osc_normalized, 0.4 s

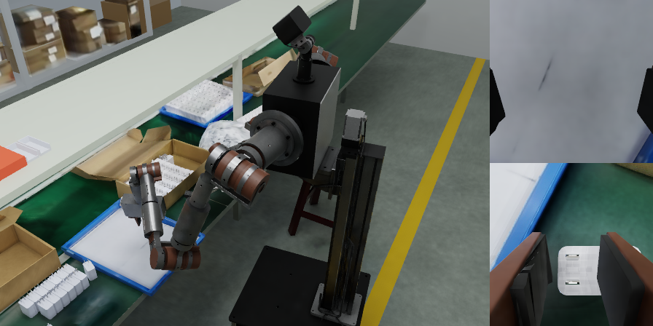R 494 72 78, 56 16 -81, 27 -96 0, 24. L 559 259 136, 7 -25 -97, -96 -27 0, 70. Base. Camera -246 1326 1286, 30 -77 -56, -93 -37 0

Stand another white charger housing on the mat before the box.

[-0.001, -0.024, 0.059, -0.014, 0.007, -0.010, 0.33, 0.000, 0.000, 0.000, 0.000, 0.000, 0.000, -0.93, 0.000, 0.000, 0.000]
